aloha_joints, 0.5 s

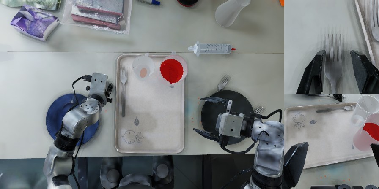R joints -19 -75 -14 -4 32 27 89, 261 -207 194, 27 74 -61, 96 -27 10, 82. L joints -48 29 -26 12 -64 60 26, 387 85 13, 60 -20 -78, -30 -95 2, 32. Camera 301 -15 722, 5 -5 -100, -6 -100 5
[-0.836, 0.513, -0.448, 0.203, -1.119, 1.045, 0.451, 0.39, -0.328, -1.309, -0.243, -0.077, 0.562, 0.470, 1.558, 1.00]

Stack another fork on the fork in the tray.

[-0.797, 0.577, -0.506, 0.082, -1.105, 1.062, 0.360, 0.38, -0.328, -1.309, -0.243, -0.077, 0.562, 0.470, 1.558, 1.00]
